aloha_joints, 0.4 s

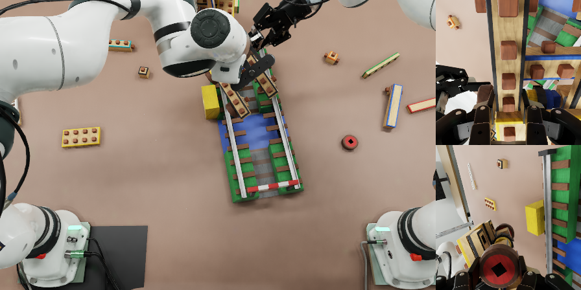R joints 11 29 14 -93 56 104 -12, 517 -78 268, -41 76 -50, -4 -57 -82, 52. L joints -38 18 -17 -107 36 149 68, 465 -53 275, 46 -26 -85, -41 78 -46, 32. Camera -93 19 1035, 35 1 -94, 0 -100 -1
[-0.667, 0.314, -0.298, -1.861, 0.622, 2.599, 1.190, 0.36, 0.188, 0.514, 0.237, -1.626, 0.971, 1.823, -0.201, 0.58]

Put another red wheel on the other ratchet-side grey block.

[-0.665, 0.313, -0.300, -1.856, 0.621, 2.605, 1.190, 0.00, 0.190, 0.519, 0.237, -1.620, 0.970, 1.817, -0.204, 0.13]
